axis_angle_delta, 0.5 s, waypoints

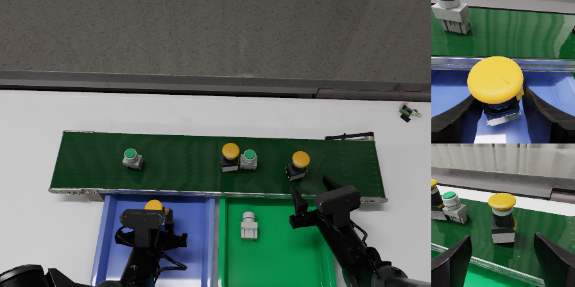R 332 -216 122, 91 30 -29, 31 -95 0, 66. L 281 99 61, 85 -10 -52, -6 -99 10, 42. Camera 17 -7 871, 48 -1 -88, 1 -100 2

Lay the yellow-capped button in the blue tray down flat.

right position: 0.0 0.0 0.0; rotation: 0.33 -0.50 -0.80 0.1; gripper: 6.6
left position: -3.1 2.9 -1.2; rotation: -0.38 0.92 -0.04 30.8; gripper: 0.0
